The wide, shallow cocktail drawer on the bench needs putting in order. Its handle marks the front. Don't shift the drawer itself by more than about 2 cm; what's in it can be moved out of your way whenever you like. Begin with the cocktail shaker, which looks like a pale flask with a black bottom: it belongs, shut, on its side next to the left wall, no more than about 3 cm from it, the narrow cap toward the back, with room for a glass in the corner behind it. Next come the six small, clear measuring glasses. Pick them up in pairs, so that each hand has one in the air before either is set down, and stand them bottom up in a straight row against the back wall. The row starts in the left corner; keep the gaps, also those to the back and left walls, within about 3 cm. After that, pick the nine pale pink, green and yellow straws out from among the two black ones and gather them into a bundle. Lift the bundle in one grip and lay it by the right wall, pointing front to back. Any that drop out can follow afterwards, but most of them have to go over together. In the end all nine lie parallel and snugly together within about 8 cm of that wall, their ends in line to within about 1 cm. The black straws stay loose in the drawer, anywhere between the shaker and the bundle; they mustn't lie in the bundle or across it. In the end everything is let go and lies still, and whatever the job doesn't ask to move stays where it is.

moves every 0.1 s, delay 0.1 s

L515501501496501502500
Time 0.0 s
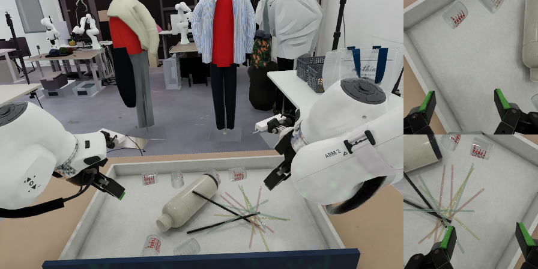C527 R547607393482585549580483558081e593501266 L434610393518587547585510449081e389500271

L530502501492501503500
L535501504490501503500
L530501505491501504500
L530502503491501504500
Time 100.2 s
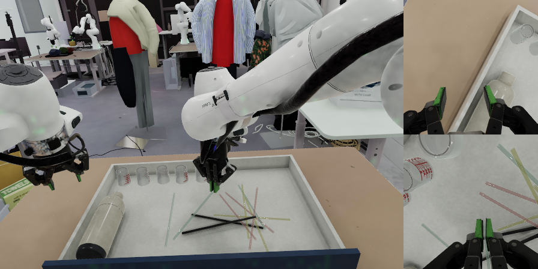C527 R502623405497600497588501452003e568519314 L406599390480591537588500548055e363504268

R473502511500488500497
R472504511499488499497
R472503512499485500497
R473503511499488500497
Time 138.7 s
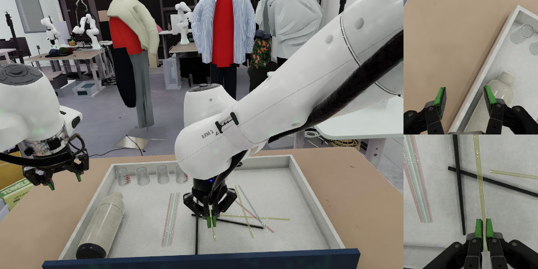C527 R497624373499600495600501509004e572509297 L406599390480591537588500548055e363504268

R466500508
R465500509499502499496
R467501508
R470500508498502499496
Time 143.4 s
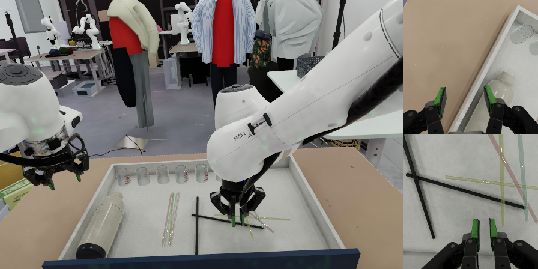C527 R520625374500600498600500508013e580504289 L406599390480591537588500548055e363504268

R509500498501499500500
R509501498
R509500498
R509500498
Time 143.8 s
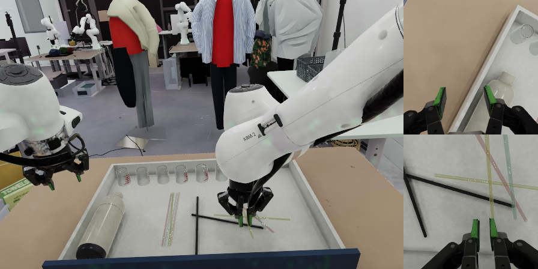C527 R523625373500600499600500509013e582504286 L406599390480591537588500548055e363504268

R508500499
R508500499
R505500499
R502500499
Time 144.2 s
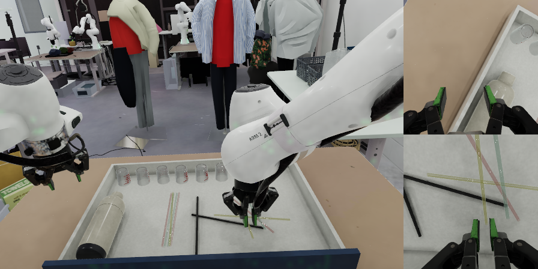C527 R525625373501600499600500509013e583503285 L406599390480591537588500548055e363504268

hold
hold
R501509499
R501518499500499501500
R500520500
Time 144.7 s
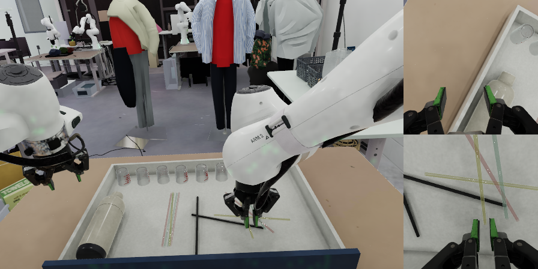C527 R526628372500600499600500510013e582503286 L406599390480591537588500548055e363504268

R499515502
R499508501
R499507500
R500506500500500500487
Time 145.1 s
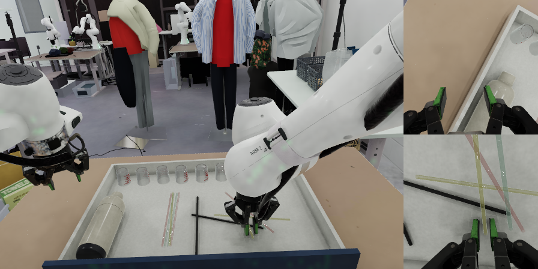C527 R526633372500600499599501510013e581504289 L406599390480591537588500548055e363504268

R500503501500500499487
R500500501500500499489
hold
R500495501
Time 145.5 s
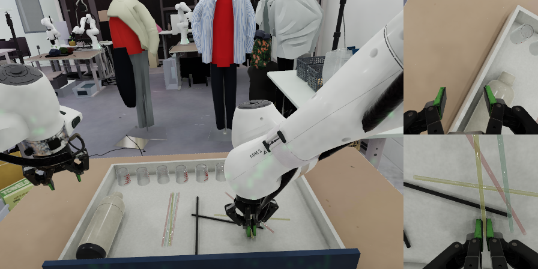C527 R526633372500600499599500510004e581504289 L406599390480591537588500548055e363504268

R500490500
R500478500
R501471499
R501480499
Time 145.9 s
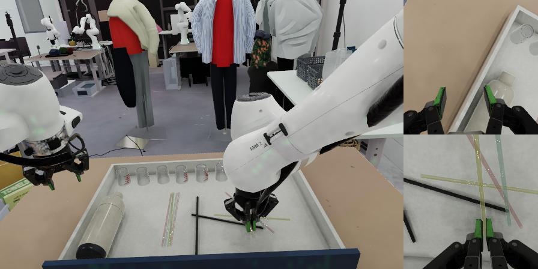C527 R526626373500600499599500510004e582504287 L406599390480591537588500548055e363504268

R500495499
R499504500
R499502501
hold
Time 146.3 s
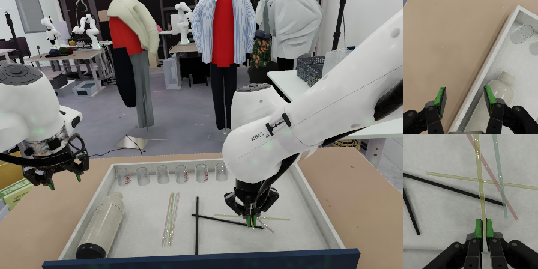C527 R526625373500600499599500510004e583503285 L406599390480591537588500548055e363504268

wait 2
R485499499
R470499498500501500496
R460501498
R476502500
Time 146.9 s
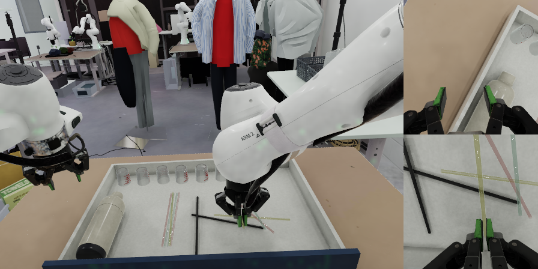C527 R515624371500600499600500510004e581504287 L406599390480591537588500548055e363504268

R479501502
R472500500501502500496
R461501498
R475502500
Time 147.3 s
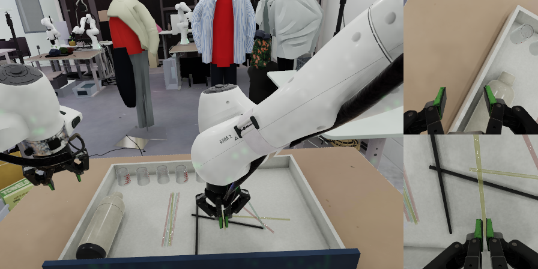C527 R504624371499600499600501508004e577506291 L406599390480591537588500548055e363504268

R479500502
R472499501500501499496
R461501498
R475503500
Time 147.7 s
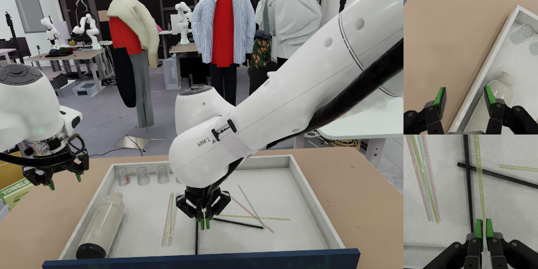C527 R492624370500600499600500508004e572508295 L406599390480591537588500548055e363504268

R479501502500502500496
R473500500
R462500498
R474503500
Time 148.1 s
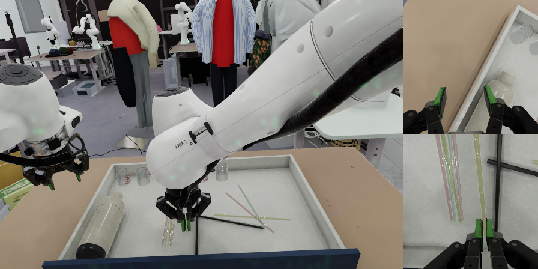C527 R481624369499600499600501506004e567511299 L406599390480591537588500548055e363504268

R482503503
R484504501500501499496
R481505499
R485506501
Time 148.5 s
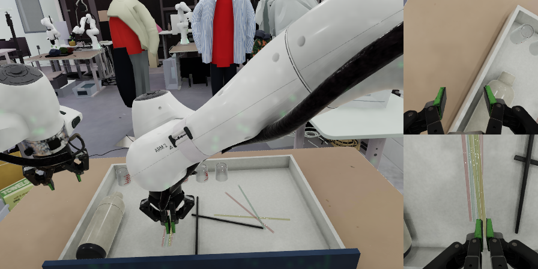C527 R473626369500600498600500505004e563515303 L406599390480591537588500548055e363504268

R493503502
R498505501
R500507500
R500510501
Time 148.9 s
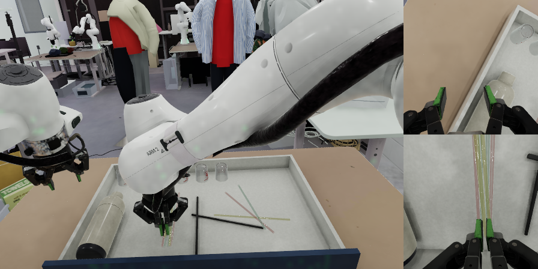C527 R472627370500600498600500505004e560516304 L406599390480591537588500548055e363504268

R499510502
R500507502
R500506501
R500506501
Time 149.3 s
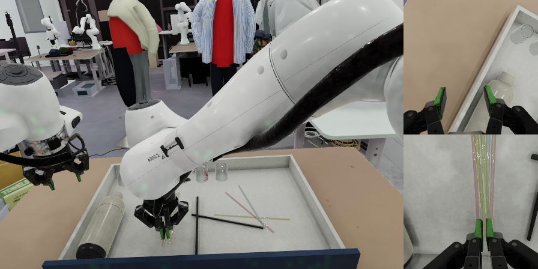C527 R472630370500600498600500505004e560517305 L406599390480591537588500548055e363504268

R500505501501501500514
R499504502501501500510
R500502501501500500509
hold
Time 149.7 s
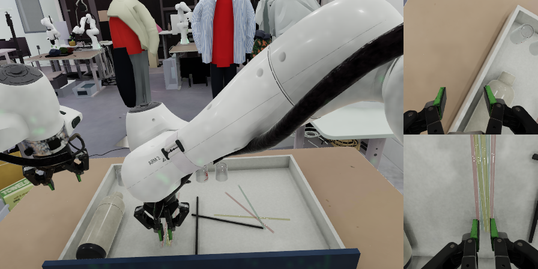C527 R471631370500600498600500505014e560517305 L406599390480591537588500548055e363504268

hold
hold
hold
hold
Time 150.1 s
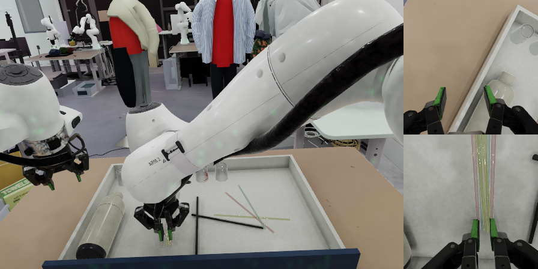C527 R472631370500600499600500505014e560517305 L406599390480591537588500548055e363504268

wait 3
R500489501
R501478501
R515479507
R527491513499498500500
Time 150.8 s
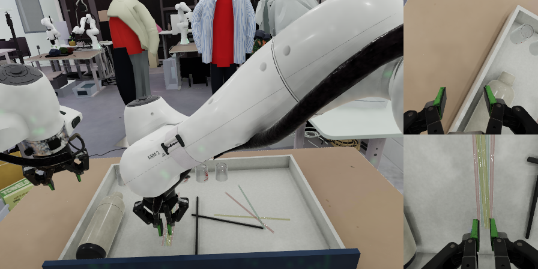C527 R473624371500600500600500505014e561516304 L406599390480591537588500548055e363504268

R529502516
R525501515499497501500
R526498513500497500500
R532499516500497500500
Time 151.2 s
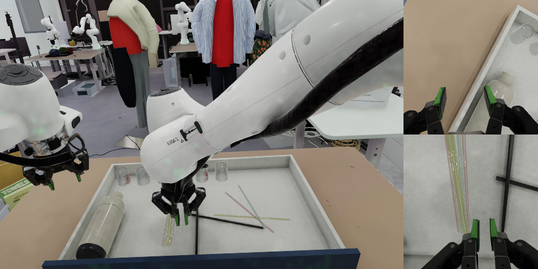C527 R485625378500600499600500508014e566514303 L406599390480591537588500548055e363504268

R532501517
R529501516499497501500
R529500516499497501500
R530500517500497501500
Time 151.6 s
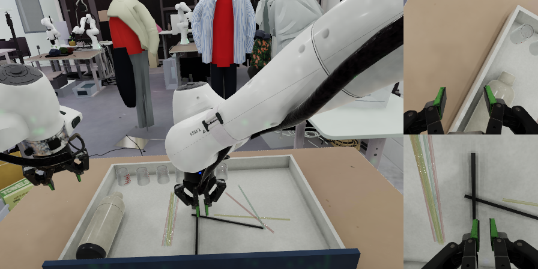C527 R498625386500600499599500512014e570512303 L406599390480591537588500548055e363504268

R530500517500497500500
R530500516500497500500
R530500517499497500500
R530500516499497501500
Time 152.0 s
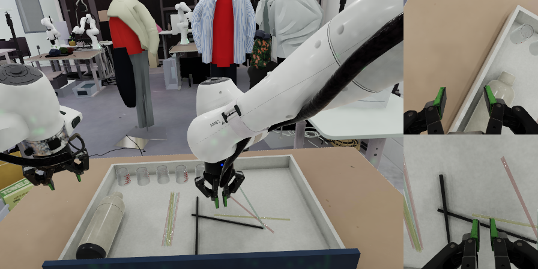C527 R511626393501600499599499516014e574511304 L406599390480591537588500548055e363504268

R527500515
R517500509
R513500506500498500500
R512500506
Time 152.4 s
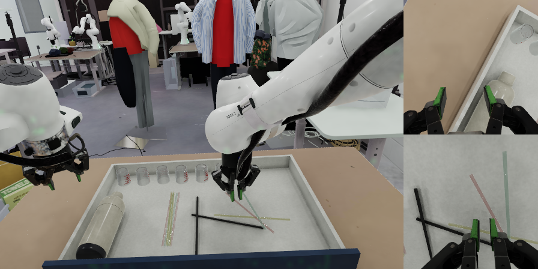C527 R519626398500600499598500518014e576511305 L406599390480591537588500548055e363504268

R515500508
R512500507500499501500
R507500504
R507500503500499501500
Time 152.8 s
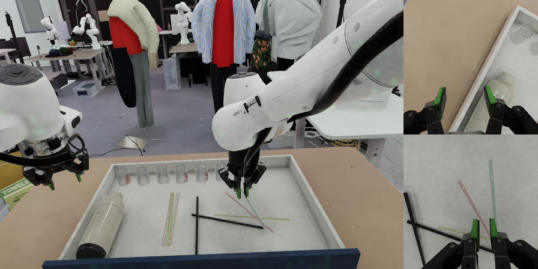C527 R525626401500600499598500519014e577511305 L406599390480591537588500548055e363504268

R507500503
R505500503500499500500
R505500503
R506500503
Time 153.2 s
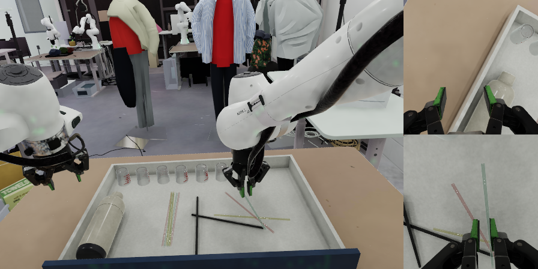C527 R527626402500600500598500520014e578511305 L406599390480591537588500548054e363504268

R504500502
hold
hold
hold
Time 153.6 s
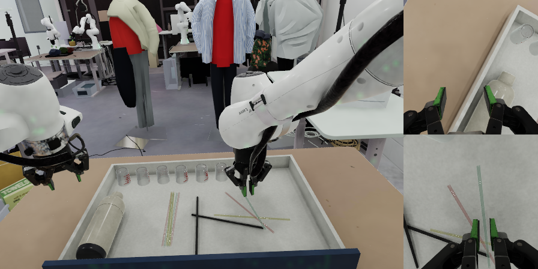C527 R528626403500600500598500520014e578511306 L406599390480591537588500548055e363504268

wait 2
R500508500
R500516500
R499517501
R499512501
R500506500
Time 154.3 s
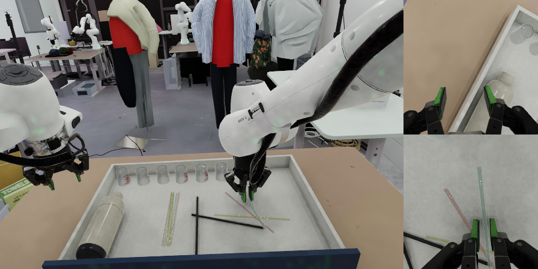C527 R528632403500600499598500520014e577512308 L406599390480591537588500548055e363504268

R501507500
R500506501500499500486
R500502501500499500486
R500499501500500500489
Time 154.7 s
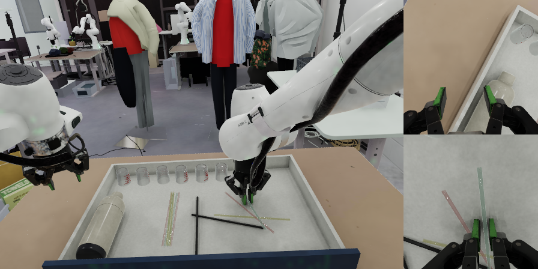C527 R528634403500600499598500521005e577513309 L406599390480591537588500548054e363504268

R501499500500500500495
R501494499
R500489499
R500478499
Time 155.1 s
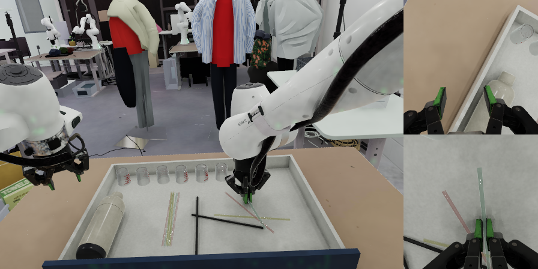C527 R528632403500600499598500521004e577512308 L406599390480591537588500548055e363504268

R500471499
R500480499
R500494499
R500505500
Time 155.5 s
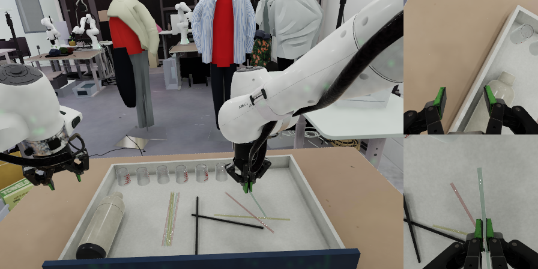C527 R528624403500600499598500521004e578511305 L406599390480591537588500548055e363504268

R500503501
hold
hold
hold
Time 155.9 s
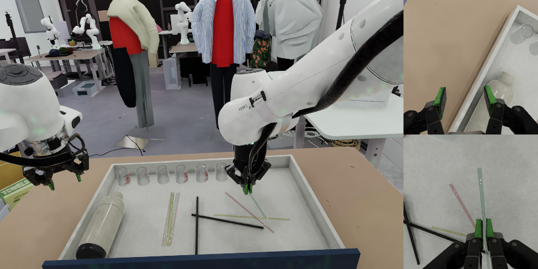C527 R528624403500600499598500521004e578511305 L406599390480591537588500548055e363504268

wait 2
R485500498501501500496
R470500496501503500496
R460500496501504500496
R476501500
